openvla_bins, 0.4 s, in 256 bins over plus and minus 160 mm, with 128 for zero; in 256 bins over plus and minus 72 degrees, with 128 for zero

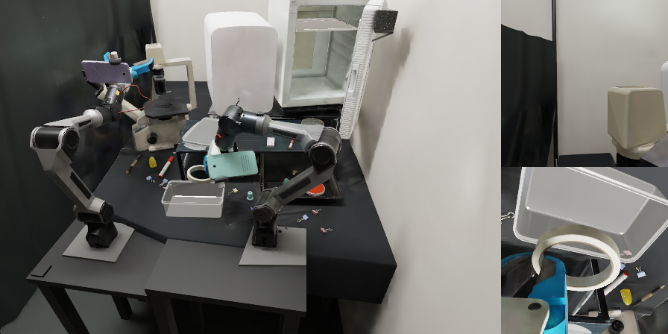R -131 14 1085, -31 52 80, -91 10 -41, 9. L -463 -432 1224, 8 -85 52, 100 7 -5, 135. Camera 786, 1 -81 -58

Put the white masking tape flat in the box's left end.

88 161 140 127 131 112 0 128 128 128 128 128 128 255
